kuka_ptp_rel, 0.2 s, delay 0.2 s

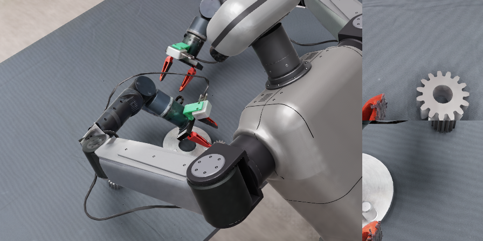R joints 20 140 -90 38 -46 -76, 444 -101 117, -12 82 -56, 99 14 0, 59. L joints -13 174 -103 -29 74 91, 270 -62 63, -73 -41 -55, -49 87 -1, 61. Camera -291 652 1247, 43 -46 -78, -73 -68 0

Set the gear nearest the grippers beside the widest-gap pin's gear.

R: GRIP(60.4)
L: PTP_REL {A1 1.26, A2 0.16, A3 -0.01, A4 1.25, A5 -0.46, A6 0.02}
L: GRIP(60.7)
